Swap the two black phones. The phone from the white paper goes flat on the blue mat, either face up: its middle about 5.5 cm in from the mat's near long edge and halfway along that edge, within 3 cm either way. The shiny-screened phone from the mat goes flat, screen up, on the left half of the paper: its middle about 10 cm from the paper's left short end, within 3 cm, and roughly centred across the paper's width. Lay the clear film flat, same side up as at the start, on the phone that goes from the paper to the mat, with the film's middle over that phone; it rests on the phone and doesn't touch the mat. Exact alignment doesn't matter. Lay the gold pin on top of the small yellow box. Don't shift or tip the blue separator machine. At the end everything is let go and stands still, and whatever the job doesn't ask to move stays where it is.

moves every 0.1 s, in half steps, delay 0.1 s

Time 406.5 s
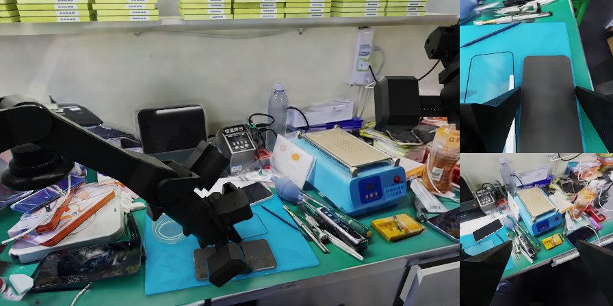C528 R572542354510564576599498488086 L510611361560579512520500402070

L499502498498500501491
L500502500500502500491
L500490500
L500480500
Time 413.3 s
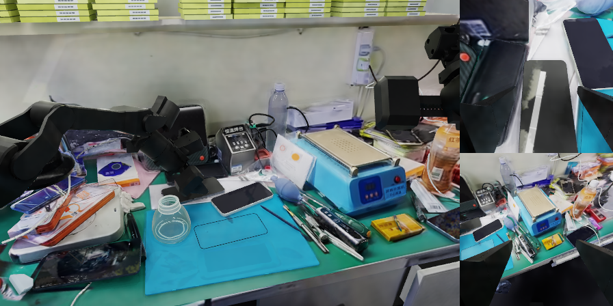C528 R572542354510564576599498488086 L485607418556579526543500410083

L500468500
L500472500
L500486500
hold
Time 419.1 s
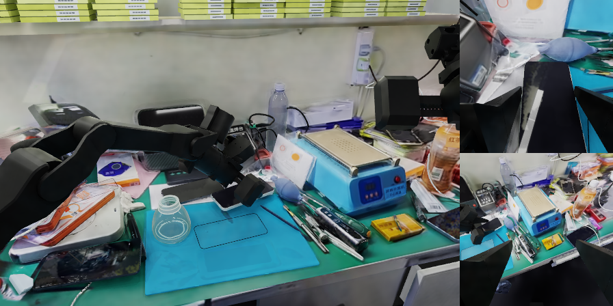C528 R572542354510564576599498488086 L517605410561570537552500415068

L500470500
L498466501
L500472500
L498484501
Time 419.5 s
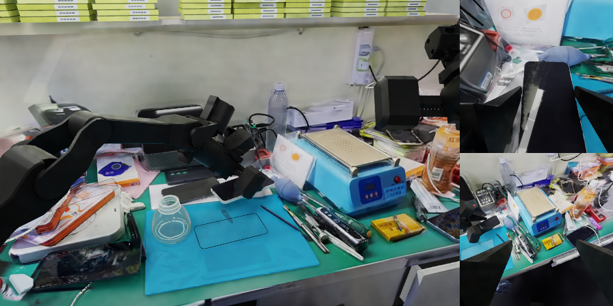C528 R572542354510564576599498488086 L517600410561570537552500415068

L500494500
hold
hold
hold
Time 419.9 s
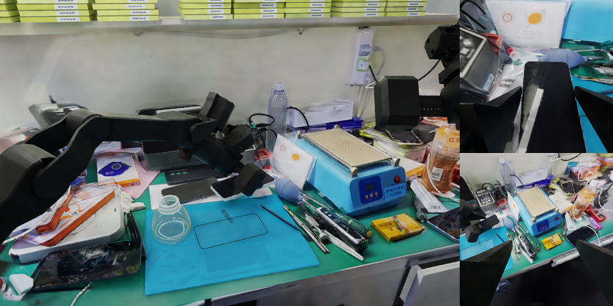C528 R572542354510564576599498488086 L517599410561570537552500415068

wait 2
L501498497
L504500483500504500490
L506500466500508500490
L510502447500512500490
L512504431500516500490
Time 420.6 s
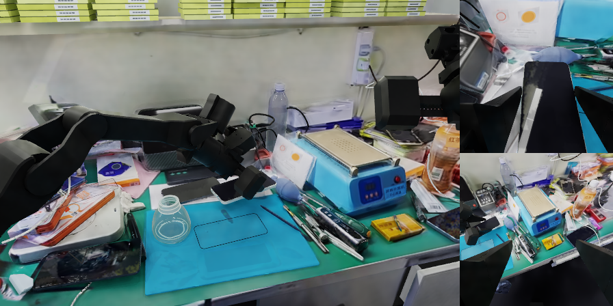C528 R572542354510564576599498488086 L517599404563570535549499413068

L510504419500518500490
L504508409501520502490
L499510400501520502490
L493510398500520500490
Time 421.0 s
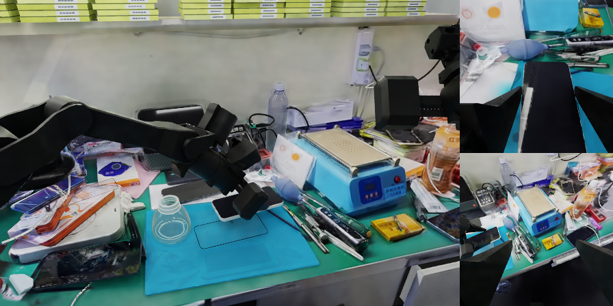C528 R572542354510564576599498488086 L518600387566570526537500407068

L487512398500520500490
L483512404500518500490
L480512413500516500490
L481512426500514500490
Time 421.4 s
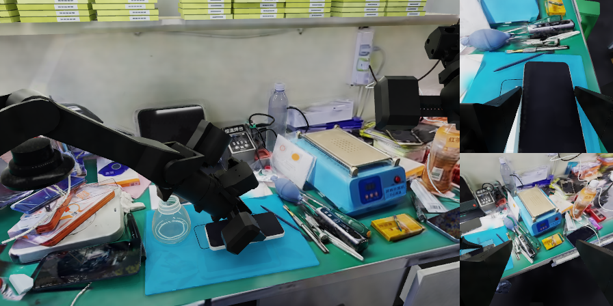C528 R572542354510564576599498488086 L516602369569570518526499404068

L483508442500512500490
L489504466502506499490
L495502487
hold
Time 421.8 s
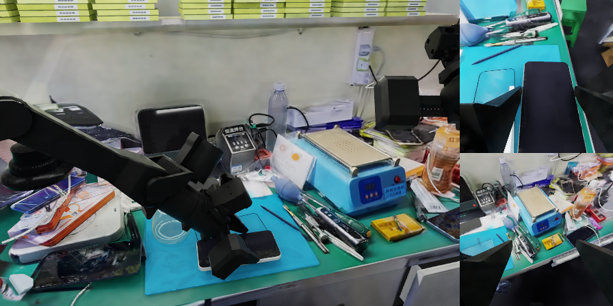C528 R572542354510564576599498488086 L513603359570570514520500402068

hold
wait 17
L499512498
L502524499
L503526501
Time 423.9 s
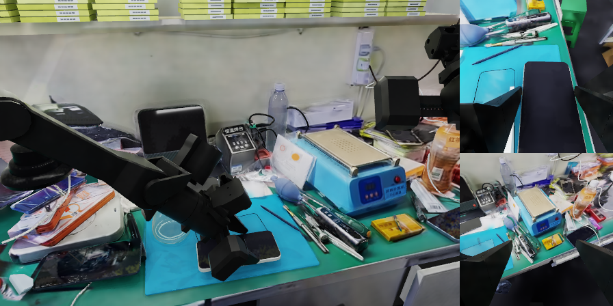C528 R572542354510564576599498488086 L513604360570570514520500402068

L500522500
L500518500
L500518500
L500518500
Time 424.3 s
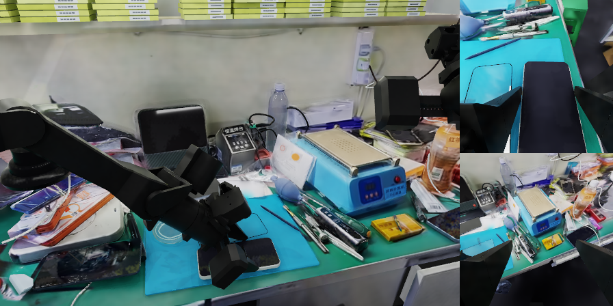C528 R572542354510564576599498488086 L513609360570570514520500402068

L500512500
L500504500
hold
L500502500500500500516
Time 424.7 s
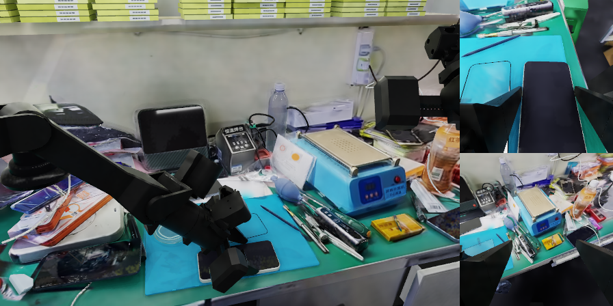C528 R572542354510564576599498488086 L513610360570570515520500402068

L500502500500500500516
L500502500498500501512
hold
hold
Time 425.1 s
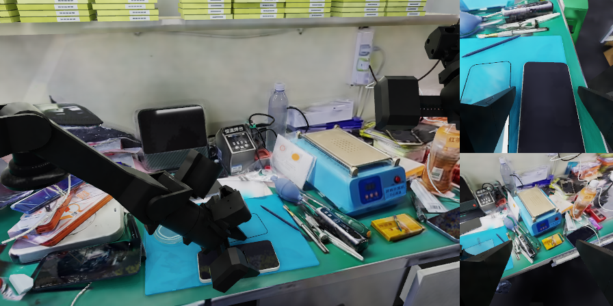C528 R572542354510564576599498488086 L513610360570570514520500402083

hold
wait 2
L500488500
L499478498
L499480498
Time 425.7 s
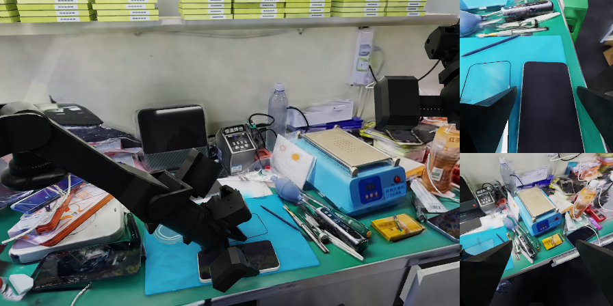C528 R572542354510564576599498488086 L513608360570570514520500402081

L500478500
L498474501
L500468500
L500482500
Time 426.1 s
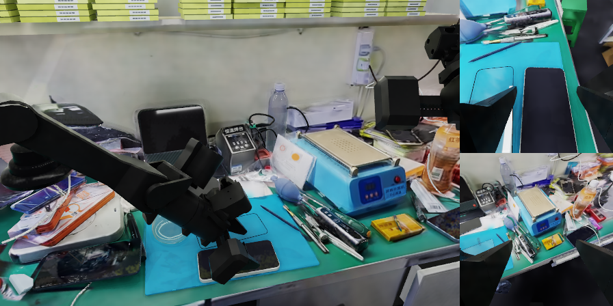C528 R572542354510564576599498488086 L513605360570570514520500402081

L500492500
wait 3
L501500504
L501502515500498506500
L501504530497496514500
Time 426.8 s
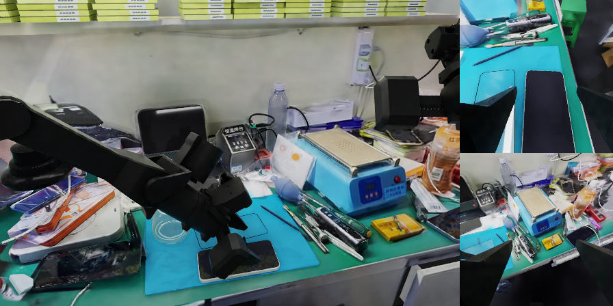C528 R572542354510564576599498488086 L513603360570570514520500402081

L498506541494492519500
L495506549495492521500
L489506551495492526500
L483506551494490528500
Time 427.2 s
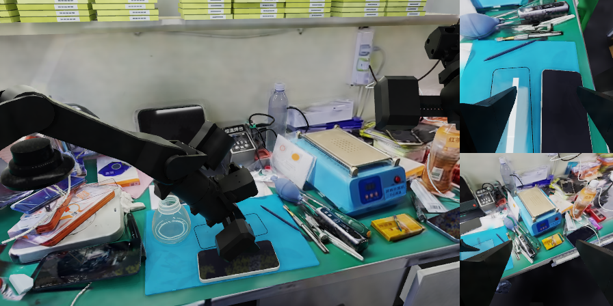C528 R572542354510564576599498488086 L513604368560579515525499403081

L477504547492490529500
L472504540492492529500
L472500532493494526500
L473498525495496521500
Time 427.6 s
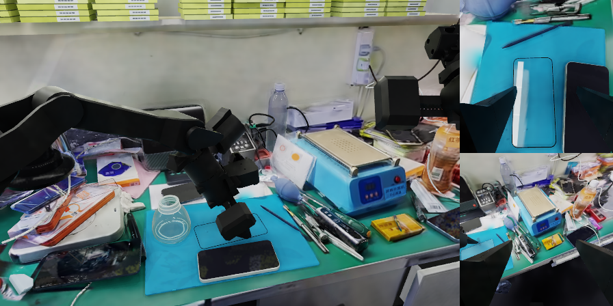C528 R572542354510564576599498488086 L508605377542590513530500405081

L477500517496498517500
L485500510497498510500
L493502503
hold
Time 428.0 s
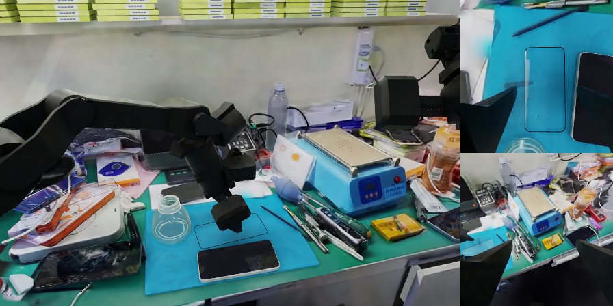C528 R572542354510564576599498488086 L504604380533594511532500405081

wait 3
L500512500
L500522500
L500526500
L500522500
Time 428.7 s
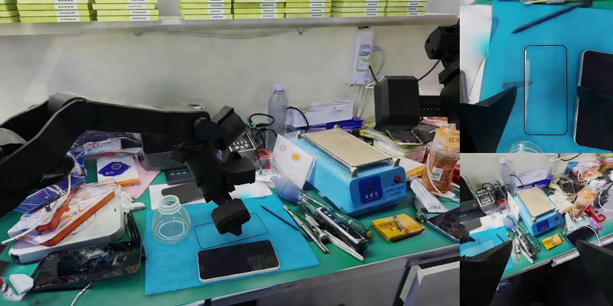C528 R572542354510564576599498488086 L504608380533594511532500405081

L500518500
L500520500
L503518501
L500512500
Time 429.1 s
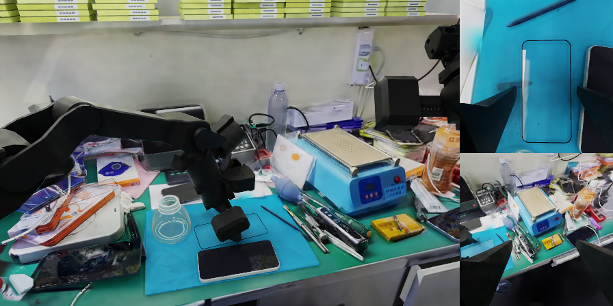C528 R572542354510564576599498488086 L504611380533594511532500405081

hold
hold
hold
hold
L500504500498500501478
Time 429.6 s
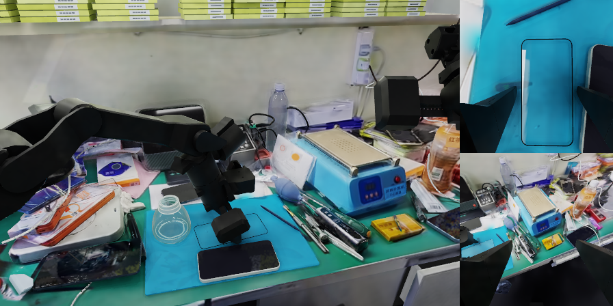C528 R572542354510564576599498488086 L504612380533594511532500405081

L500500500500500500478
L500500500500500500489
L500502500500500500493
L502500499500500500493
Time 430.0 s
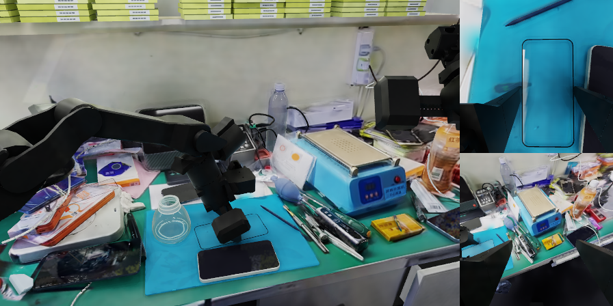C528 R572542354510564576599498488086 L505612380533594511531500405068

L500500500500500500493
L500488500
L500476500
L500480500
L500476500
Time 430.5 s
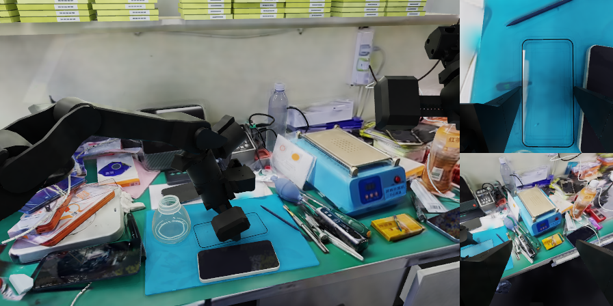C528 R572542354510564576599498488086 L504609380532594511532500405068

L500472500
L500466500
L502476499
L500490500
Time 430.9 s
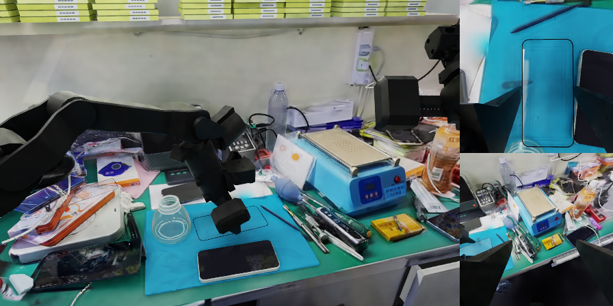C528 R572542354510564576599498488086 L504605380532594511532500405068

L503496501
L502496499
L503494501
hold
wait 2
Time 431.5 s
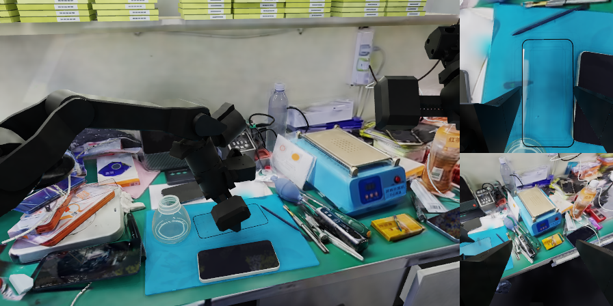C528 R572542354510564576599498488086 L504605380533594511532500405068

hold
L504500488500502500490
L506500476
L510500470500504500490
L509502473500504500504
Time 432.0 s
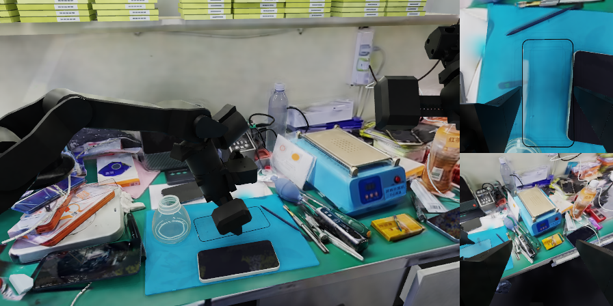C528 R572542354510564576599498488086 L506604376533594510530500405067

L507502474500504500500
L505500474500504500500
L505500473498504501500
L503500475500504500500
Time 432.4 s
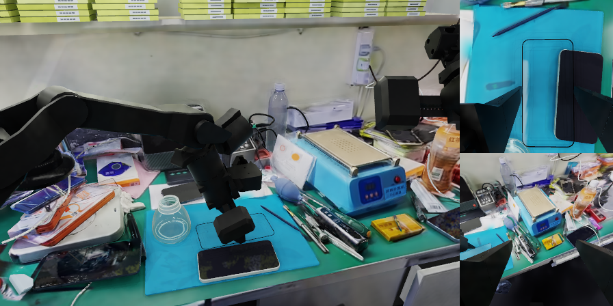C528 R572542354510564576599498488086 L507605372533594509527500404067

L504500477500504500500
L504500477
L503500480500502500500
L502500482
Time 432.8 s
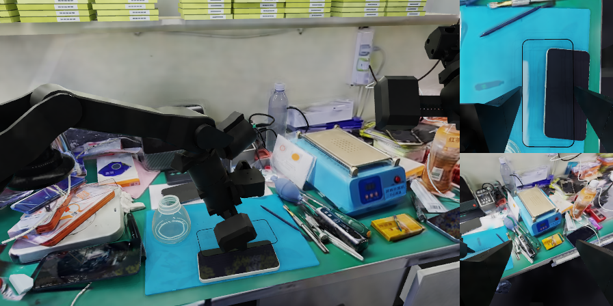C528 R572542354510564576599498488086 L507604367533594508525500403067

L501500491500502500500
L501500491
L500500489500502500500
L498500488
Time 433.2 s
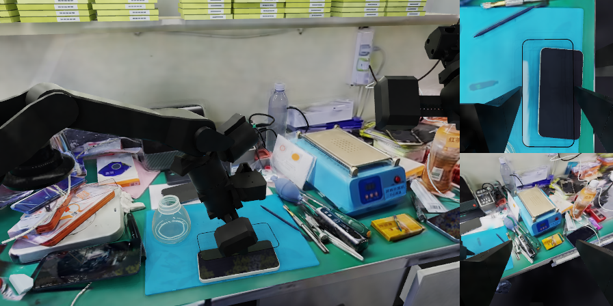C528 R572542354510564576599498488086 L508604364533594508524500403067

L500500489
L500500489500502500500
L501500491
L499500492
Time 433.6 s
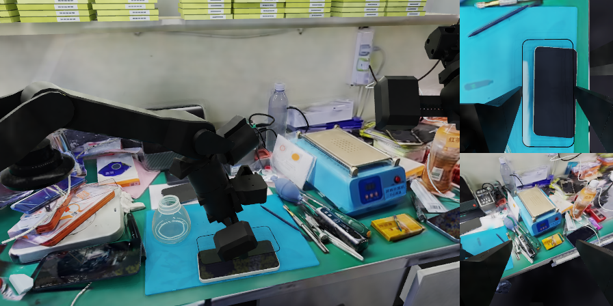C528 R572542354510564576599498488086 L508604362533594507523500403067

L499500492
L499498492500502500500
L501498491
L500500489
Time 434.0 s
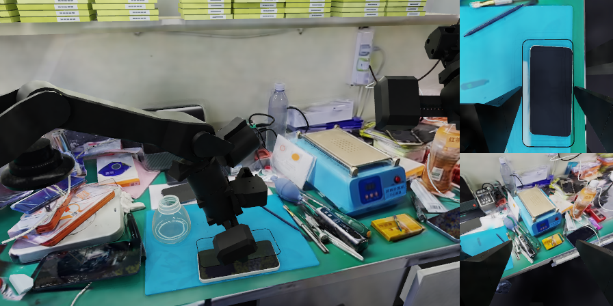C528 R572542354510564576599498488086 L507604361533594507522500402067

L500502489500502500500
L499502492
L499500492
L500498496
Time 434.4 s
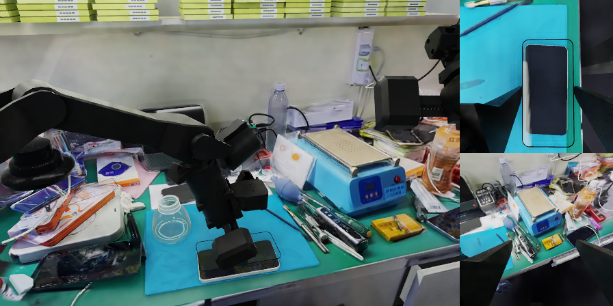C528 R572542354510564576599498488086 L507605358533594507521500402067

hold
hold
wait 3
L499508503
L499516503
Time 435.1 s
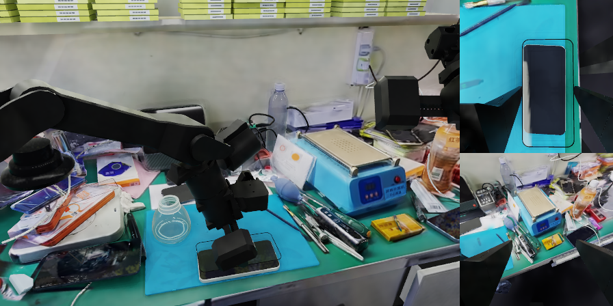C528 R572542354510564576599498488086 L508604358534594507521500402067

L498520501
L499520498
L499518498
L500516500
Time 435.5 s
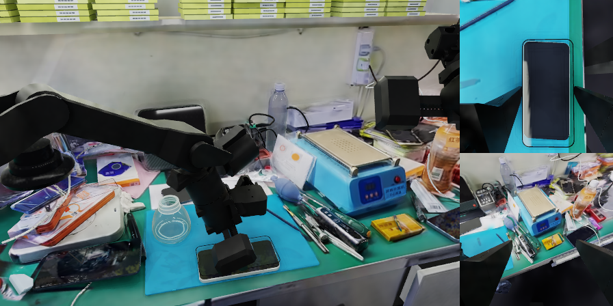C528 R572542354510564576599498488086 L507608359534594507521500402067

L500510500
hold
L499502498500500500514
L499502498500502500514
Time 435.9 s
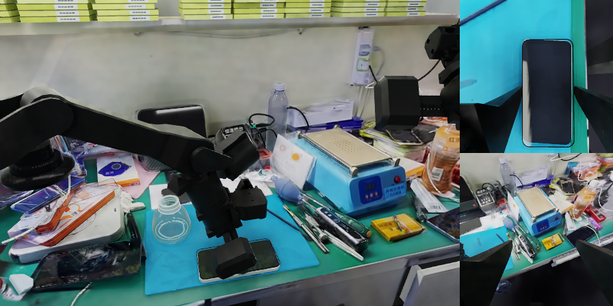C528 R572542354510564576599498488086 L507609359534594507521500402070

L499502498500502500509
hold
hold
hold
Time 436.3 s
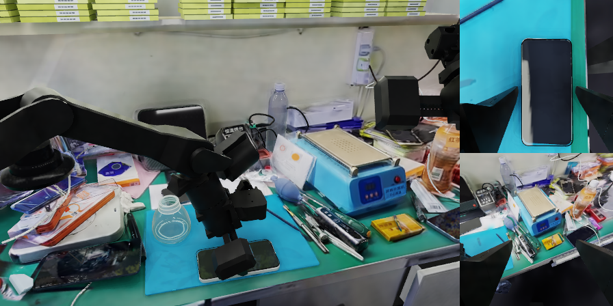C528 R572542354510564576599498488086 L507609358533594507521500402078

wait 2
L500486500
L500474500
L501478502
L500480500500500500508
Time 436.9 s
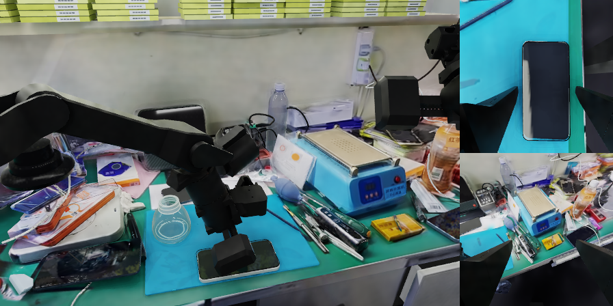C528 R572542354510564576599498488086 L507607358534594507521500402078

L499476498500500500508
L500470500500500500505
L500482500
L501492502
